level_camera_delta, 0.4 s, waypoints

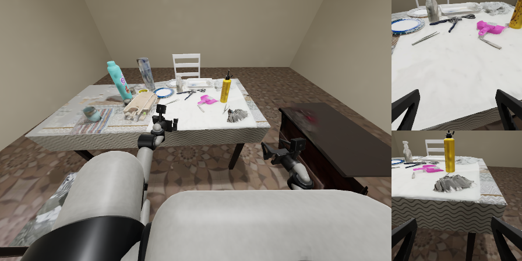R 351 445 344, -18 8 98, 98 0 18, 90. L -157 447 526, 23 31 92, 97 1 -24, 89. Base. Camera 557, -1 72 69, 100 1 0

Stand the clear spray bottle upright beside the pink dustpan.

R500500500500500500499 L500500500 B520501500
